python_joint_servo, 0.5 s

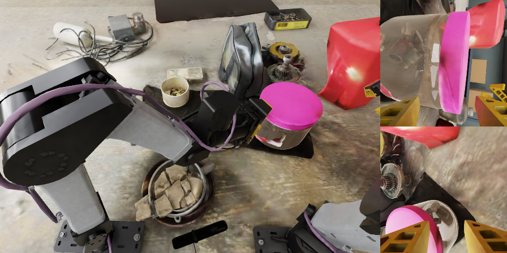R joints -43 74 68 -56 -21 22, 263 -397 198, 57 -4 -82, -72 -51 -47, 33. L joints -54 101 41 44 3 -89, 270 -160 123, 52 -81 -27, 14 -24 96, 54. Camera -82 3 548, 60 4 -80, 4 -100 -2
right.servo_j([-0.759, 1.296, 1.191, -0.972, -0.365, 0.385])
right.gripper.move(0.033)
left.servo_j([-0.946, 1.764, 0.713, 0.772, 0.053, -1.545])
left.gripper.move(0.054)

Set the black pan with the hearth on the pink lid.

right.gripper.move(0.034)
left.servo_j([-0.936, 1.687, 0.624, 0.781, 0.071, -1.541])
left.gripper.move(0.055)
